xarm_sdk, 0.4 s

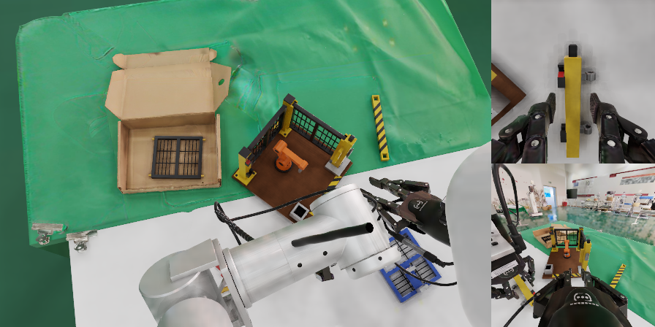R 349 -117 128, 64 52 -57, 63 -77 0, 28. L 236 19 36, 0 0 -100, -100 -5 0, 41. Camera 148 184 988, 33 -5 -94, -15 -99 0
right.set_servo_cartesian([348.5, -116.5, 127.8, 179.8, -55.3, 39.6])
right.set_gripper_position(197)
left.set_servo_cartesian([236.0, 19.3, 36.2, -179.7, 0.1, -87.0])
left.set_gripper_position(291)

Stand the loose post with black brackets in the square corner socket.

right.set_servo_cartesian([348.6, -116.8, 127.7, 179.8, -55.3, 39.5])
right.set_gripper_position(198)
left.set_servo_cartesian([235.9, 19.5, 25.5, -180.3, 0.1, -86.4])
left.set_gripper_position(299)
